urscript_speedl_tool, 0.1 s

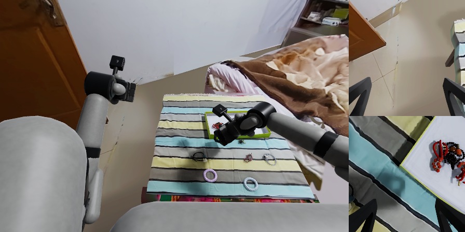R 207 583 445, -23 90 36, 80 -4 60, 70. L -212 416 531, -12 65 75, 98 21 -3, 89. Base. Camera 659, 1 72 69, 100 -1 0

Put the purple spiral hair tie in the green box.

speedl(in_tool([-0.131, -0.167, 0.001, 0.27, -0.40, -0.39]), a=5) # right
rq_move(53) # right
speedl(in_tool([0.000, 0.000, 0.000, 0.00, 0.00, 0.00]), a=5) # left
rq_move(3) # left
set_base([0.000, 0.000, 0.00])
